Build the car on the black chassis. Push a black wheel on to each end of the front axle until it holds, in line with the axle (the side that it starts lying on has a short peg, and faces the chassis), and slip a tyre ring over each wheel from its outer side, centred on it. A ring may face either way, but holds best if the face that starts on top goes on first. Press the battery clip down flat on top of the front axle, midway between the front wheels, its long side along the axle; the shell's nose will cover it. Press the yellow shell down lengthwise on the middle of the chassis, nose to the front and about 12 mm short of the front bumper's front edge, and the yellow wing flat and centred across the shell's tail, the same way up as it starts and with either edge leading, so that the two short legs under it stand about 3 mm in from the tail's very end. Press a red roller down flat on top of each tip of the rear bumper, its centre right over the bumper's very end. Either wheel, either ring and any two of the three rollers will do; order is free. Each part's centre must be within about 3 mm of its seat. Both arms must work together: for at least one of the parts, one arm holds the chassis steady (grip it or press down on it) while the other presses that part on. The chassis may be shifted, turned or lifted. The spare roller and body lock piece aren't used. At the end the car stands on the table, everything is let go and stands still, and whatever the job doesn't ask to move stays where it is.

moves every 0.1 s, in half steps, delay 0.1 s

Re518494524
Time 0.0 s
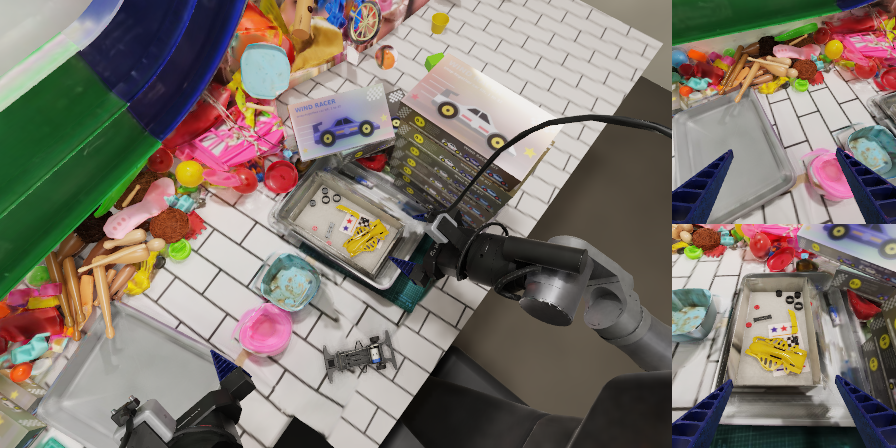C570 R531663302432559543553500585104e631617235 L440630239446556563577502564104e512627158

Re532490550
R496498499e534486559
R494498497e531484559
R496498496e527482561
R497498497e524480564
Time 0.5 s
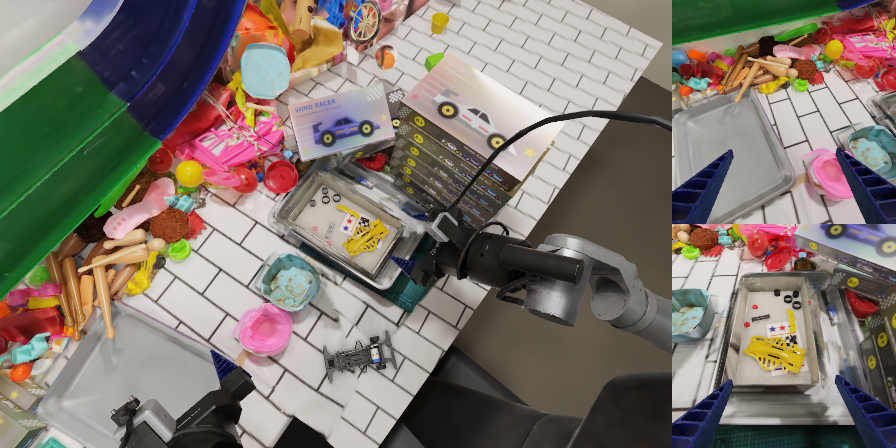C570 R532663302432560543555501584104e638614246 L440630239446556563577502564104e512627158

R496498499e522476574
R497498500504496499500e522470582
Re520466588
Re515462589
R504502501e510460592
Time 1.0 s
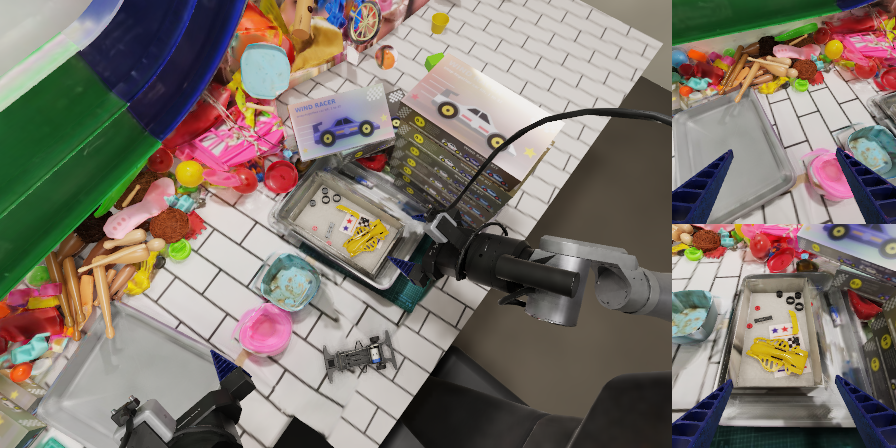C570 R531663302432559543554500584104e641609261 L440630239446556563577502564104e512627158

R504500501e505456593
R504500504e498454592
R504500504e493452592
R506500506e486450590
R507500507e480450588
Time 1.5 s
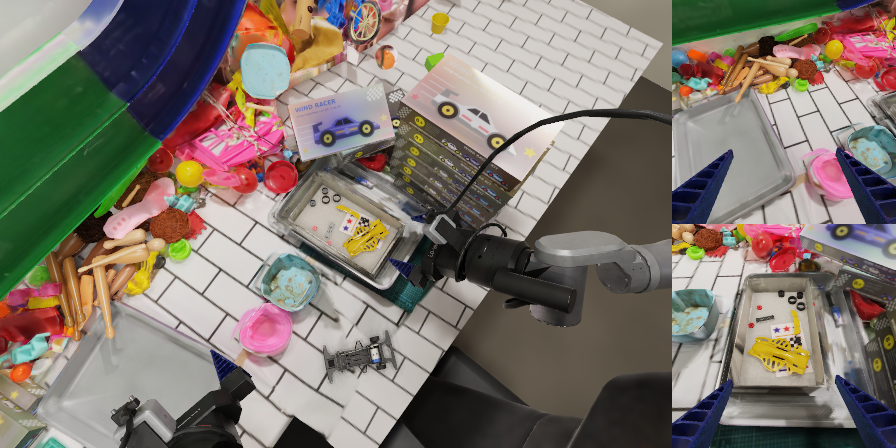C570 R530663301432559542553501585104e640602277 L440630239446556563577502564104e512627158

R506498508e474448585
R506498508e469446582
R507498510e465446581
R508498511e459444578
R510498513e453444572
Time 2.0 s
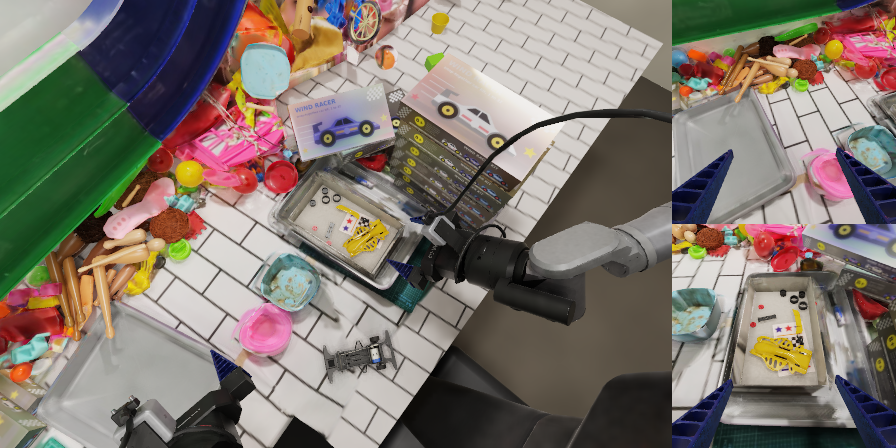C570 R530663301431559542553501585104e634594292 L440630239446556563577502564104e512627158

R510498513e449444568
R510498513e457454554
R510496516
R510496516
R507498510
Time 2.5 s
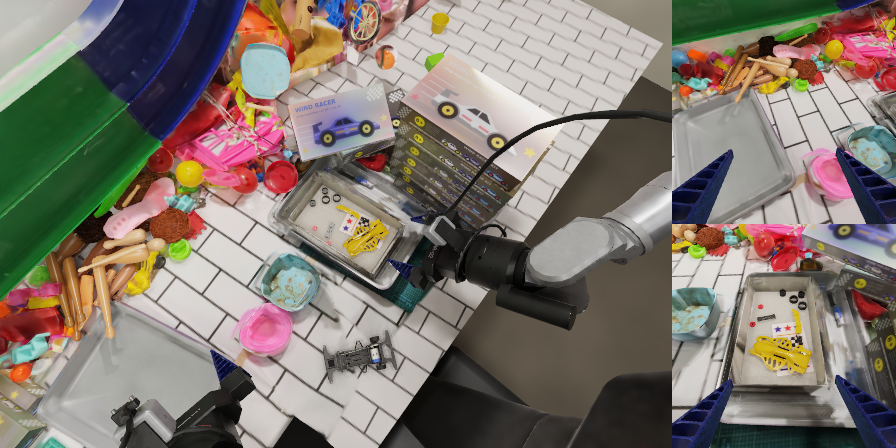C570 R531663302432559543553500585104e628588300 L440630239446556563577502564104e512627158

R504498507
R504502501
hold
hold
L503500503e500500500
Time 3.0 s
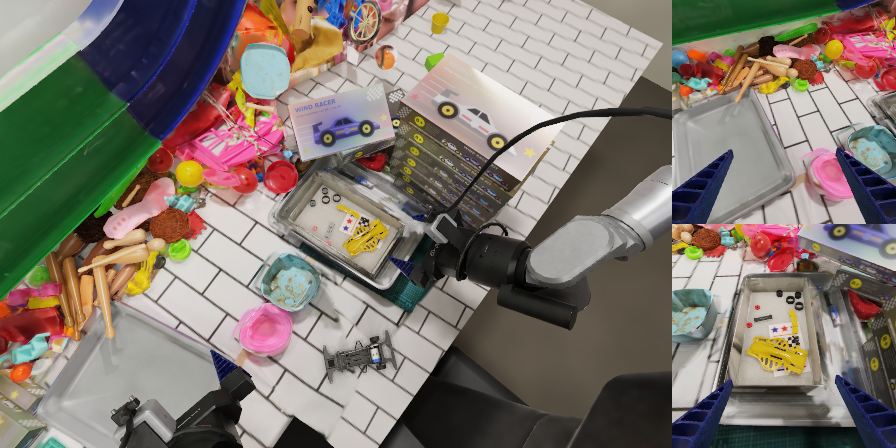C570 R531663302432559543554500584104e627586302 L440630239446556563577502564104e512627158

L507502510501500496500e497500503
L516504521506502492500e493498504
L525506531507502487500e489498506
L534508540509502483500e486498508
L542508548509504480500e482496513
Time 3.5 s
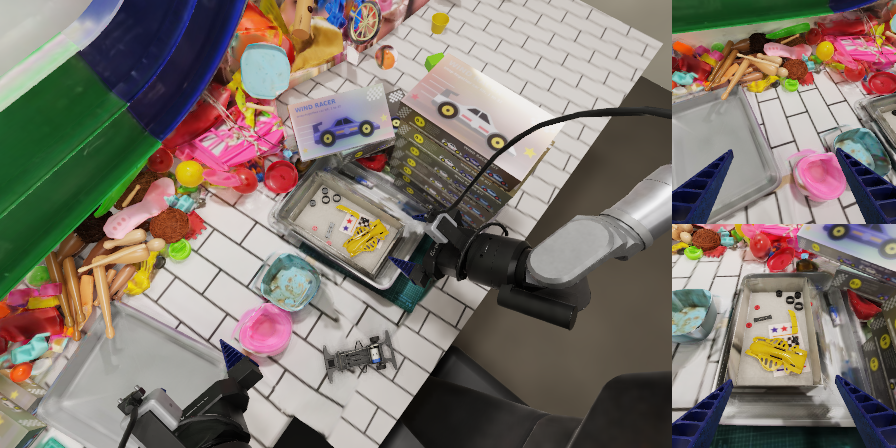C570 R531663302432559543554500584104e627586302 L445631245452557567577491563104e510627160

L548512551507504476500e480496514
L556514554507504473500e477496517
L565516554506504469500e476494516
L571520554504502467500e475494517
L573522551501500467500e475492517
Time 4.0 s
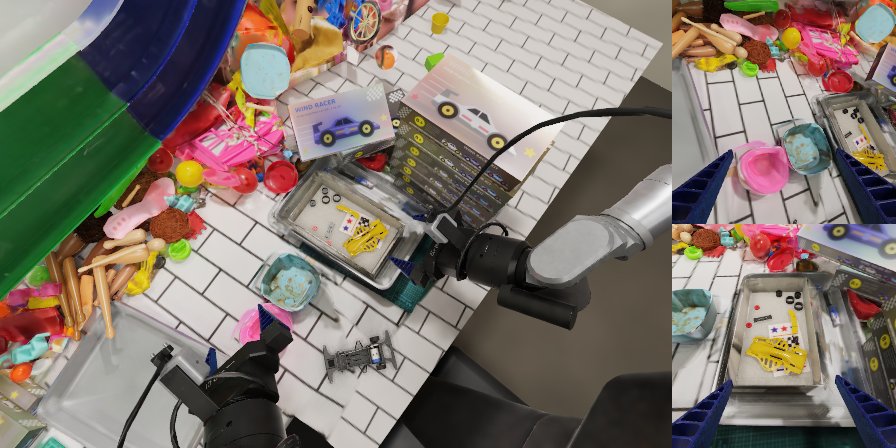C570 R531663302432559543554500584104e627586302 L460635259470563571572466561104e504626163

L581526544497502466500e473490518
L582528537493500465500e473490521
L582532531490496465500e473488521
L582536523489496466500e472488520
L579540511485494467500e473486518
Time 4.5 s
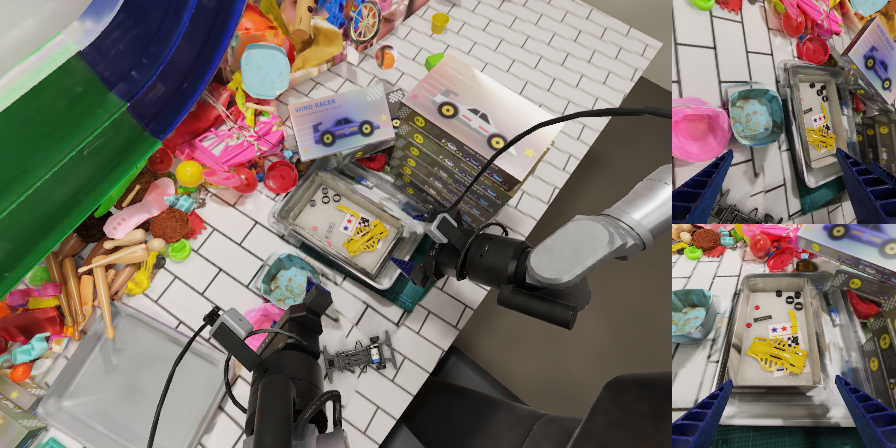C570 R531663302432559543554500584104e627586302 L483642268491574567555447565104e498623169

L574542503479490470500e472484523
L569544496477488472500e472484523
L562546486475486474500e473484521
L554548477472484477500e473482521
L547546473470484482500e473482521
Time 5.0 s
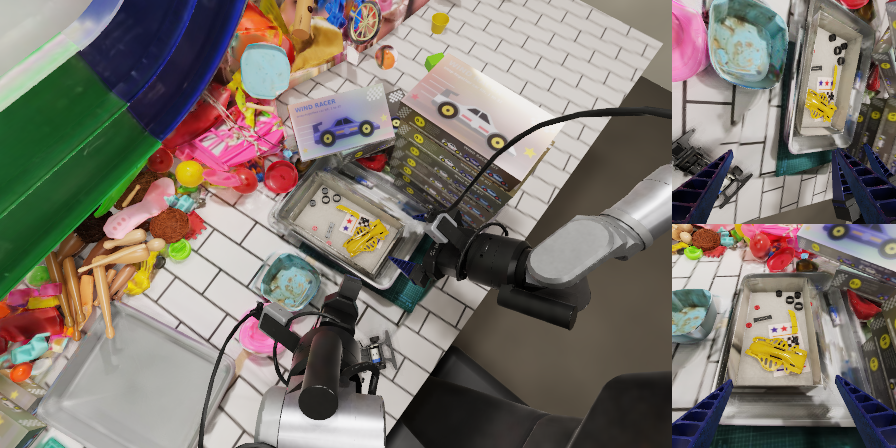C570 R531663302432559543554500584104e627586302 L501654266505587550530451582104e491619173

L537546466469482486500e476482518
L527546462470478490500e477482517
L520544458470478493500e477482514
L513540456472478494500e480482514
L506536458473478499500e482482513
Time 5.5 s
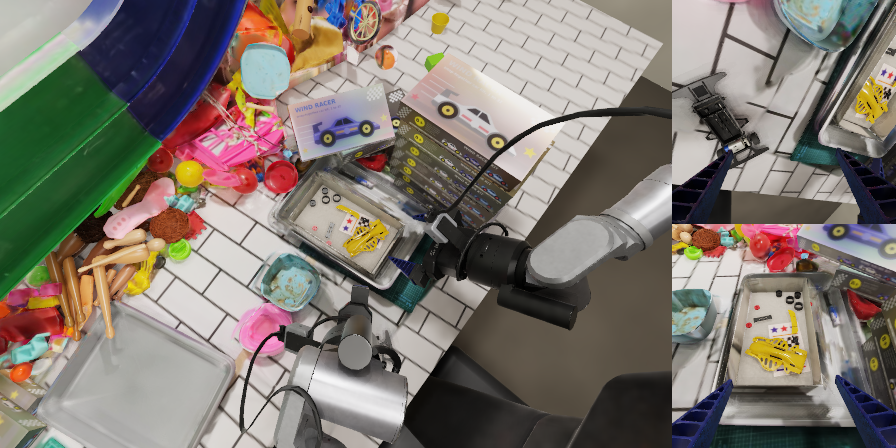C570 R531663302432559543554500584104e627586302 L508666256507596526506474596104e485614178

L500534458473478501500e482484513
L496530459477478503500e483484511
L490526462480480503500e484486507
L490520465482484504500e489488508
L490516470486486506500e491490508
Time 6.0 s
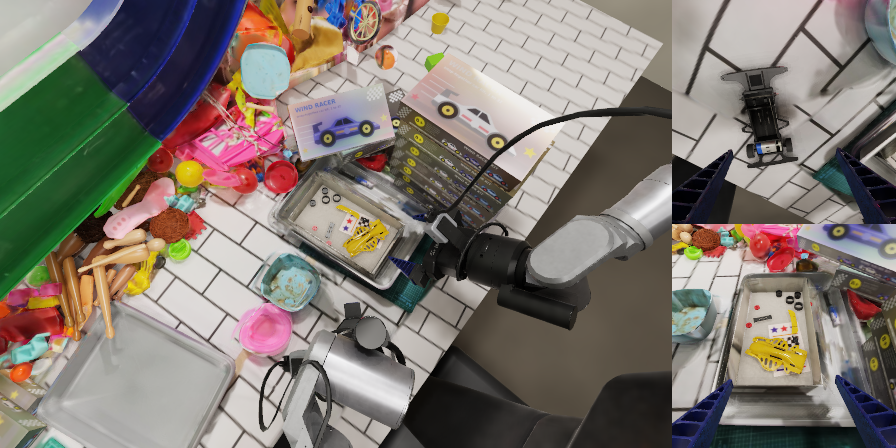C570 R531663302432559543554500584104e627586302 L507673246502600506487494599104e481611180

L492512477487488504500e492492506
L492510483492490503500e494494506
L494506492496494501500e496496501
L499502496e499498501
hold
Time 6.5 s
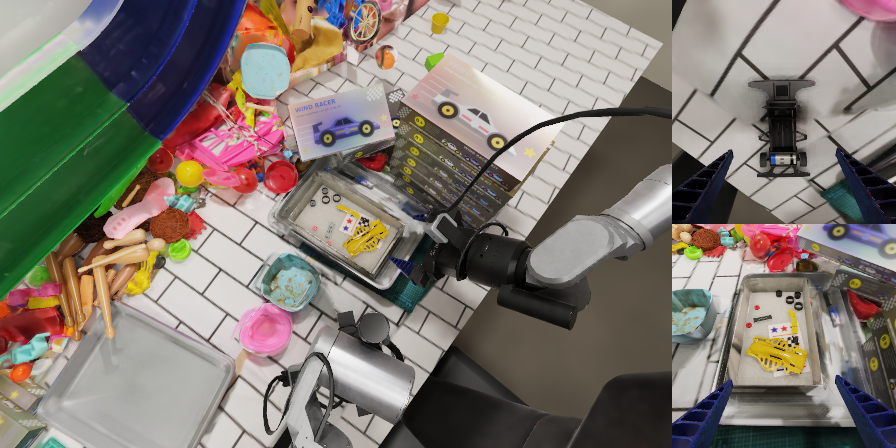C570 R531663302432559543554500584104e626586302 L506675242500600500480500598104e480609181

hold
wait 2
R477504514499500496460 L501510499500500500460
R455510528496500493460 L504518499500500500460
R435506537494500494460 L506524497499500501461e490490504
R435508537496500493460 L504526499499502501480e486486506
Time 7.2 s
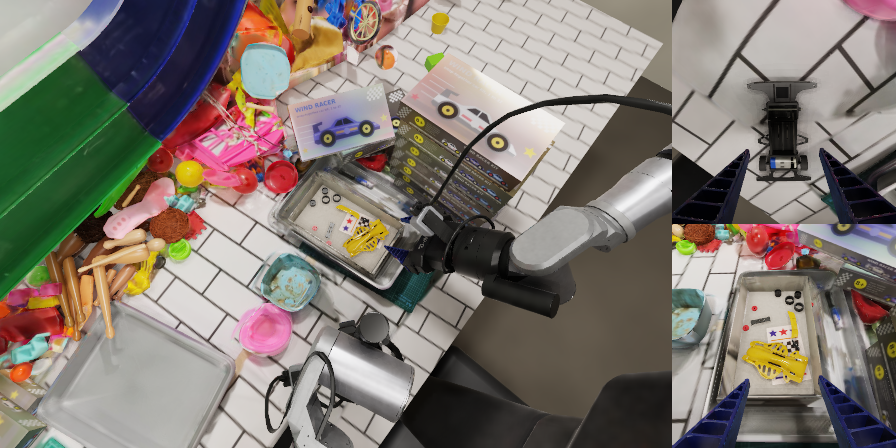C570 R524665307436564542554500584058e620586304 L507678242500600500479500598059e480609181

R432506537496500493464 L499524499500502503492
R458504523497500497480 L500516497
R456502524497500497494 L501514499
R448512527493500493500 L500518500e492492503
R432506537496500493500 L501520499e492490503
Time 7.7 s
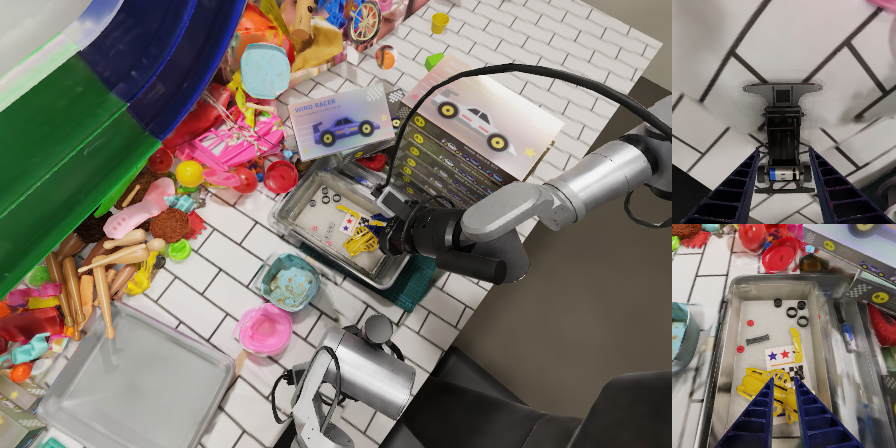C570 R511668314440570539554500584022e607587308 L508683242500600500480500598051e479608182

R459504524 L496510499
R459504521497500497500 L499510499
R449516525493500493500 L497512500
R435510537494500492500 L499514499
R460506525 L500508500
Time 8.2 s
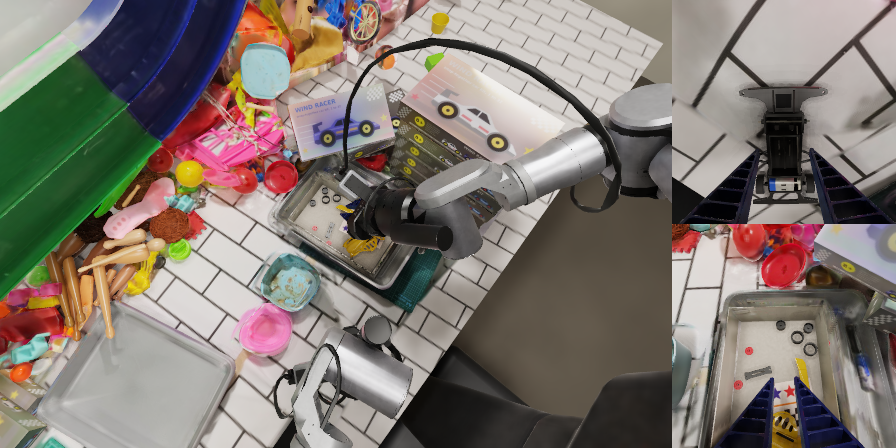C570 R498671322445576536555500584022e594586309 L507686242499600500480500598051e478607182

R463506523497500497500 L503506500
R462516518494500494500 L501506501
R458508523496500496500 L501506499e494494503
R467510518 L500504500e493492501
R475508514499500496500 L497502500
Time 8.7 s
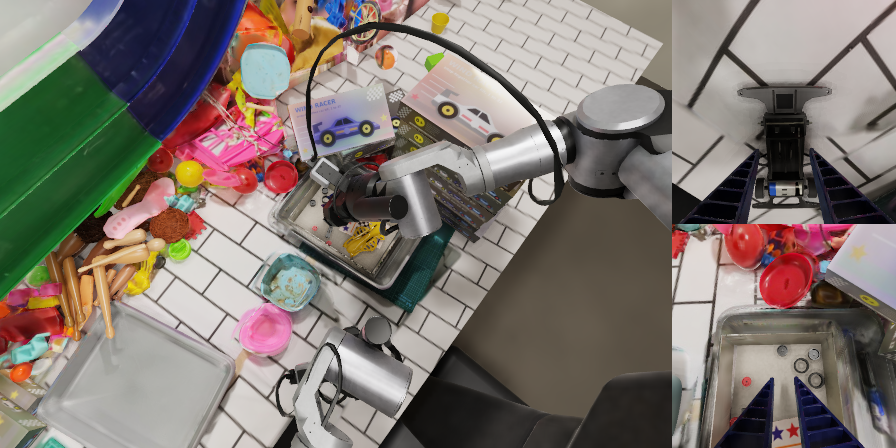C570 R489673328448578534555500584022e583586308 L507687242499600500480500598051e478607183

R482508507
R483506506
R490512501499500499500 L500502500
R490510499
R490508501497500500500 L500502500
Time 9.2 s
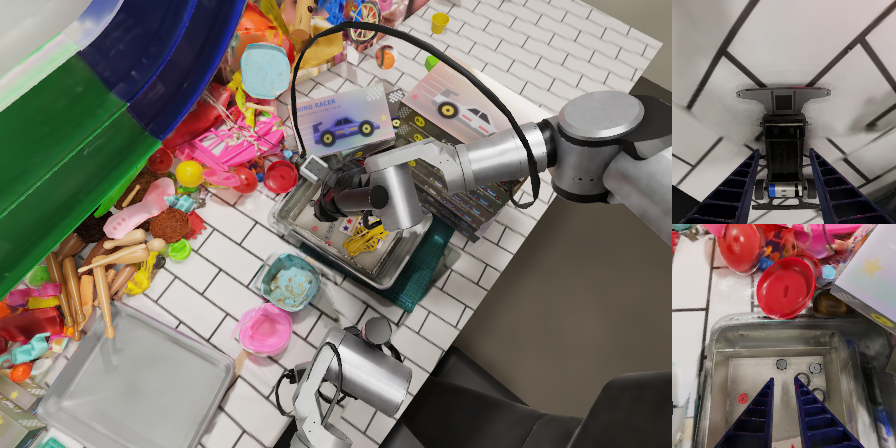C570 R486675330450580534555499583022e578586306 L507687242499600500480500598051e478607183

R490510501 L500502500
R490508501499500499500 L500502500
R492508497
R494504497 L500502500500500500460
R499502496 L500502500500500500460
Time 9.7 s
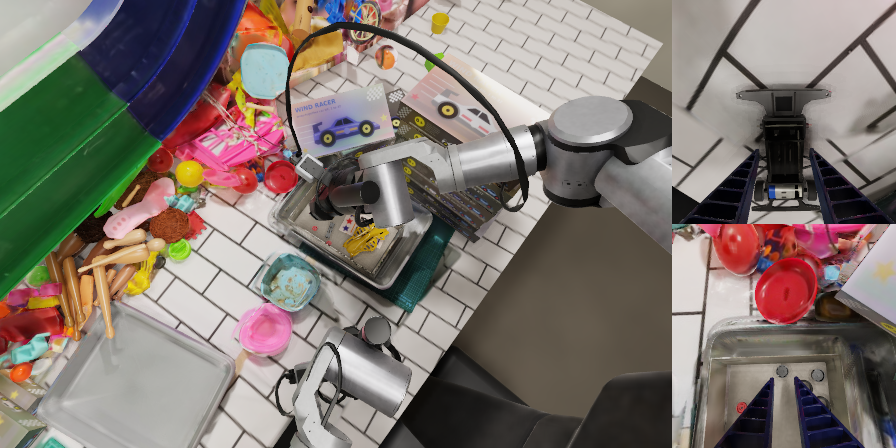C570 R485677331451581533556500583022e575587305 L507687242499600500480500598037e478607183

R497500494 L500502500500500500464
R497500494 L500502500500500500465
R497500497 L500502500500500500465
L500502500500500500465
hold
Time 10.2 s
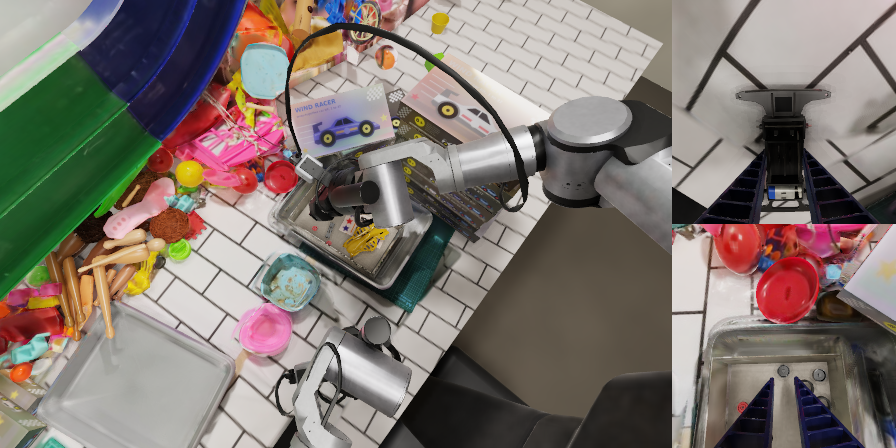C570 R484677331451581533555500583022e575587304 L507687242499600500480500598036e478607183

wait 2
R494512503
R492522506499500499500
R496518504
R499514507
R500516503
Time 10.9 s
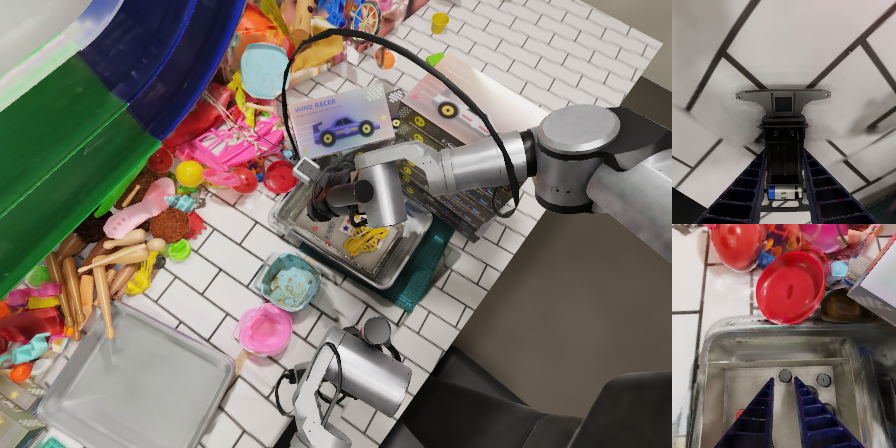C570 R483680331451581532555500583022e572589303 L507687242499600500480500598036e478607183

R501518501
R504518501
R504516501
R504516501
R503516500
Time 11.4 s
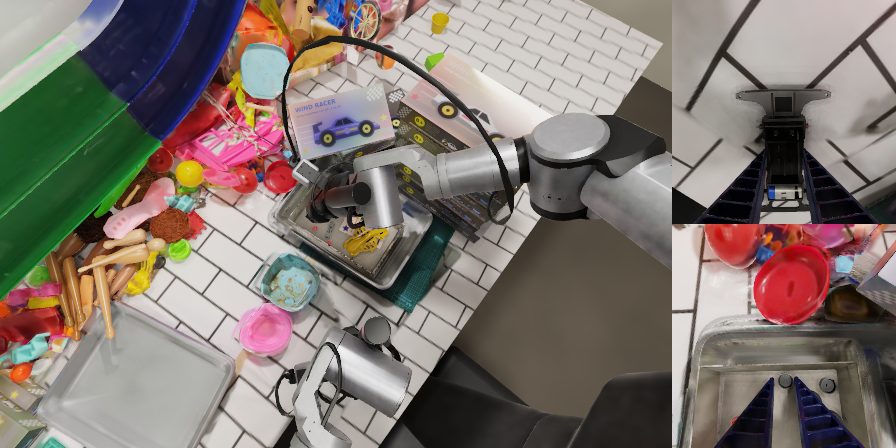C570 R482684332451581532555500583022e571590301 L507687242499600500480500598036e478607183

R503514500
R504510499499500499478
R506506500499500499478
R504504501500500500487
R504504501500500500487
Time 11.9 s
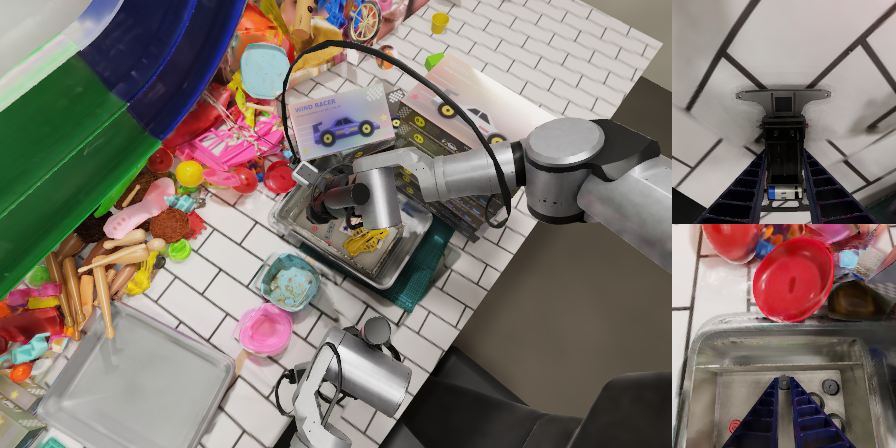C570 R482685332451581532555501584014e570591300 L507687242499600500480500598036e478607183

R506504500501500499487
R506504500
R506504500
R506504500
R504504501
R504504501
R504502501
R503502500
R503502500
R503502500
R503502500
R503502500
R503502500
R503502500
R504488499 L500472500
R506472494 L500442500
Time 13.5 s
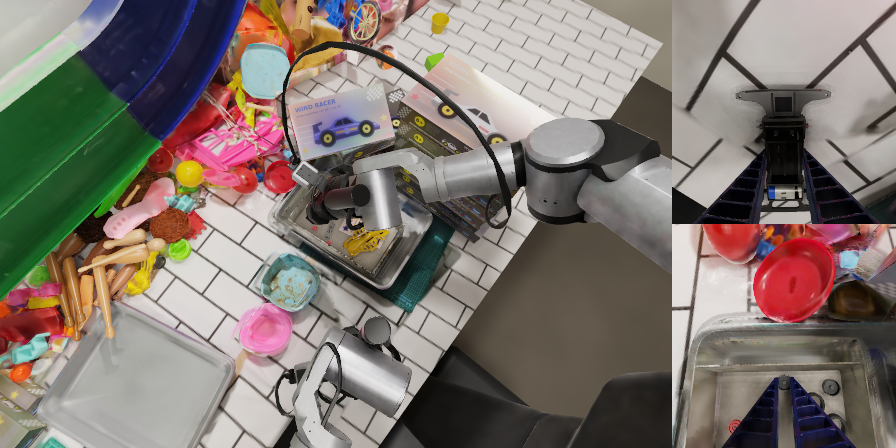C570 R483685331452582532555500583014e572590302 L507686241499600499480501598036e477606182

R499448487499492501490 L499422507511504497490
R489432480499486504490 L500420506520508497490
R487424479500482506490 L501434504528510494490
R492428472501480504490 L504446507535514493490e465474431
R493430470501480504490 L499450507537514494490e468474425
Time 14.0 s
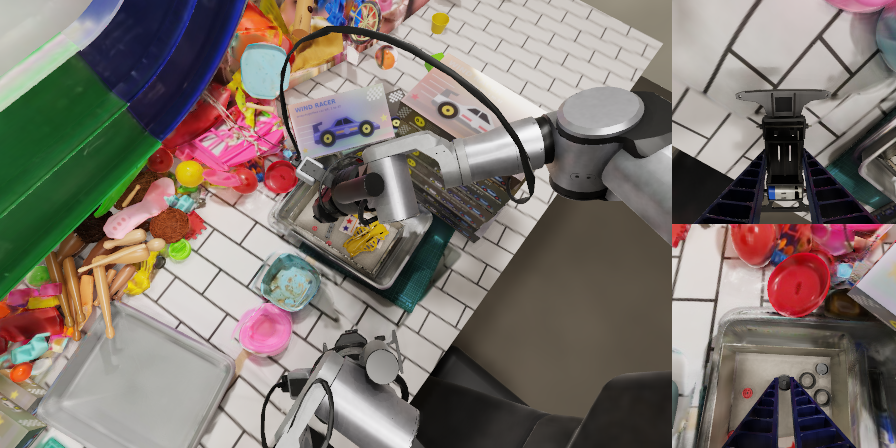C570 R486672327450582527546499589014e578583307 L507668243504598519486482597036e470601172

R493432465499480504490 L501448510537516494490
R494434466499480504490 L500450511535514493490
R496434465501480504490 L497452514535512493490
R499434462501480504490 L494454520537512494490
R499436459500480506490 L494456523537514494490
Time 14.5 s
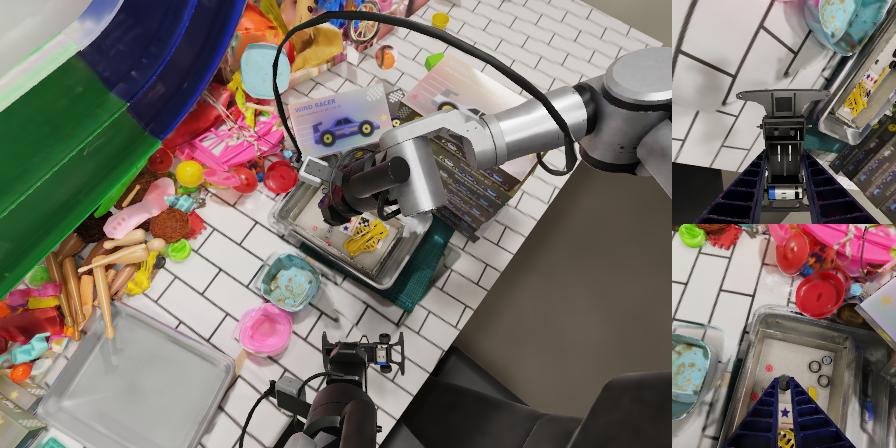C570 R489659318446582517530500595014e585574312 L506656247514586550497450587036e466595154

R499436462501480504490 L491460528535514493490
R500438460500480503490 L489462528534512492490
R499436459500480506490 L484466532535510493490
R500436460501480504490 L483472534535510493490
R500436460500480503490 L483476537534510494490
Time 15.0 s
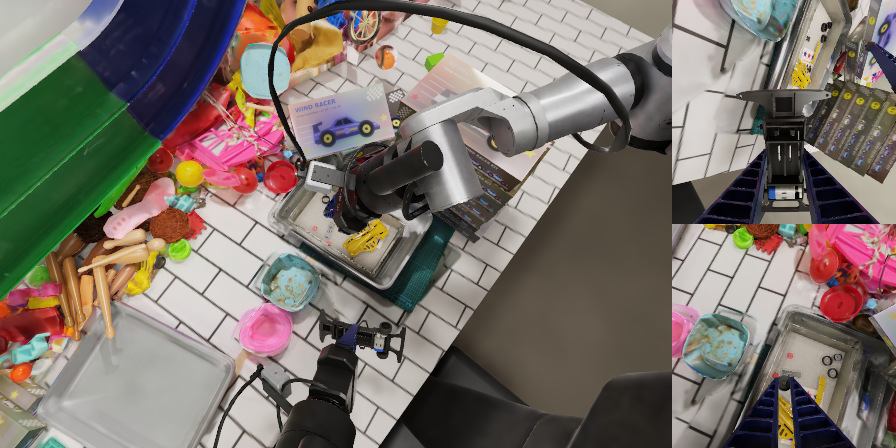C570 R493646308444582507513500599014e591566314 L505645256527562573503423564036e465590143

R499434462501480504490 L480480540534510494490
R501436462501480504490 L487484533528512494490
R496458476500488506490 L479494524518504499490
R496458479500488506490 L482494527520504497490e528552500
R496468482501490504490 L489492523517504494490
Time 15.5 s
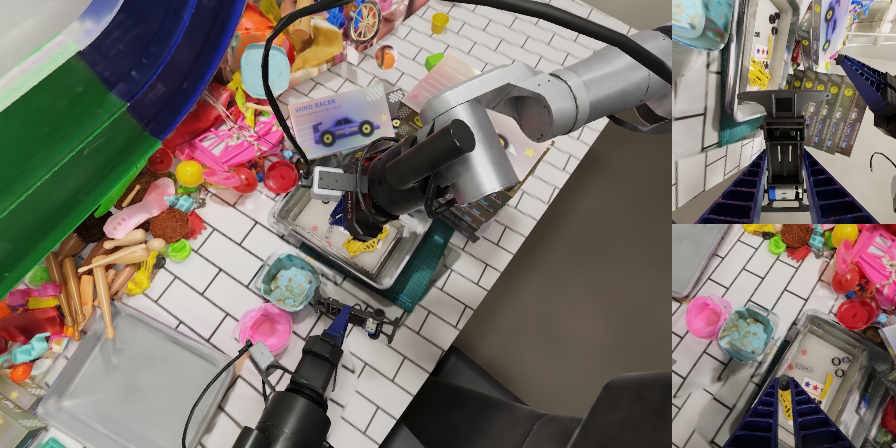C570 R495636300443582499499501600014e594560315 L502641264537542583506410542036e467592145

R494456477501488504490 L484488530523506492490
R501446465500482503490 L482482541533510493490
R496438459501482504490 L476484544534508492490
R494448460501484504490 L477486540530508493490
R493460470501488504490 L482492527520506494490
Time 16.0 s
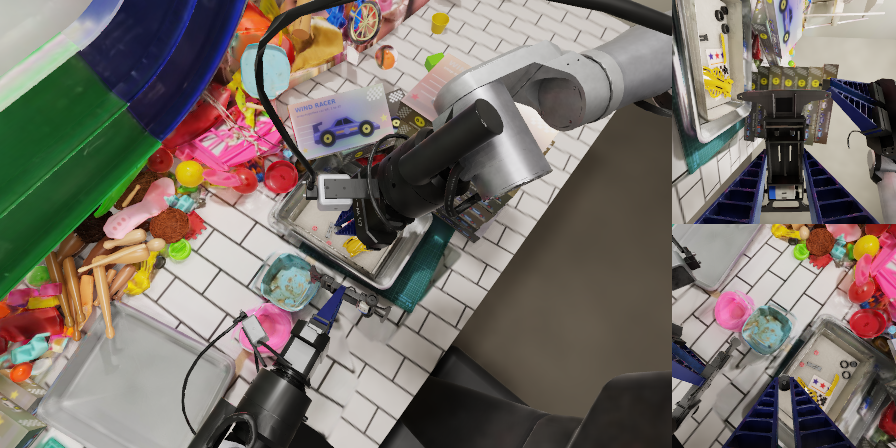C570 R497627292444582491487501599014e595556315 L499637273547516587503401516036e479610150

R489470475501490504490 L486492523516504496490
R483476472501488504490 L489490523516504496490
R483478472501490504490 L491490520516504496490
R486478477501492504490 L490492516511504497490
R486480480500492506490 L491494514508504497490
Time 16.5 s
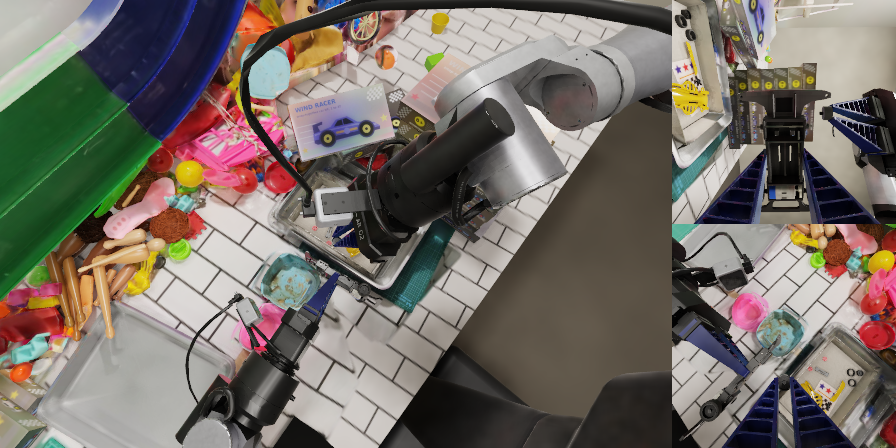C570 R496623287444582488480501598014e594554315 L497636277551503586501400503036e483615160

R487484484499494504490 L493492510507502499490
R486488486 L496496504
R483490489501496504490 L499496501
R483490489501494504490 L500494503
R486490489500494503490 L500494503
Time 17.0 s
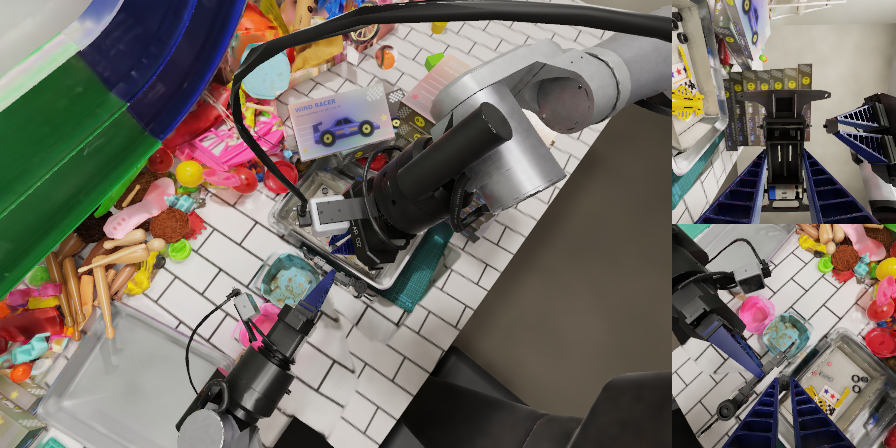C570 R494623284444582486476501597014e592555315 L497636279552501585500400501036e484615164

R487490490 L499494501
R489490494 L500496500
R492490497
R492490497
R492490497
R493492499
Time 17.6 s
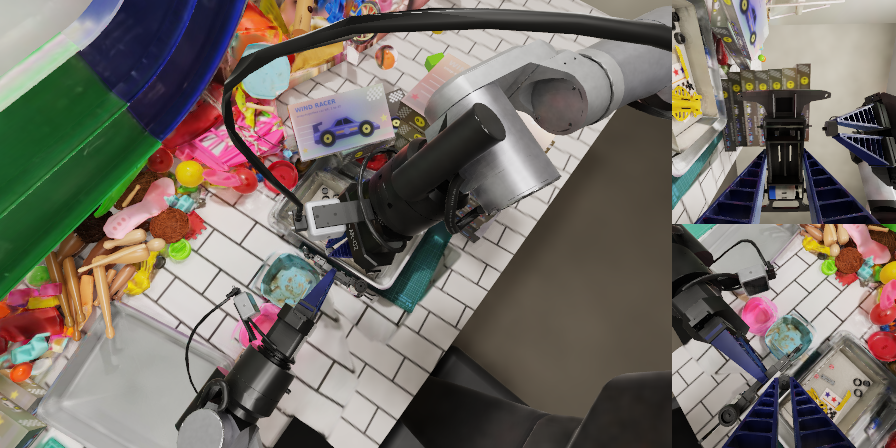C570 R493623283445582485475501597014e591555315 L497635279552500585500400500036e484615164

R496494499
R497496500
hold
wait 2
R486502494
R476504490501500501490
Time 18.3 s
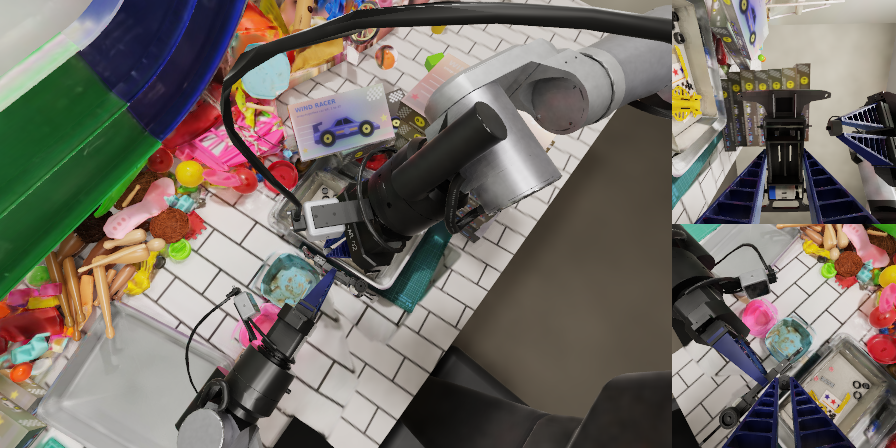C570 R491622282443581485475501597014e590555315 L497635279552500585500400500036e484615164

R484506493
R496514499
R497518500
R499522499
R501520499
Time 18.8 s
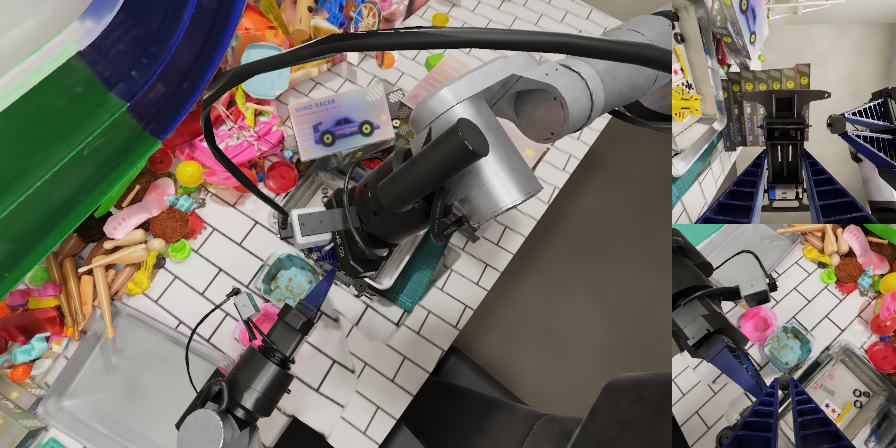C570 R488624281443581485474500597014e587557314 L497635279552500585500400500036e484615164

R503518500
R503518500
R504520499
R504520501
R504514499
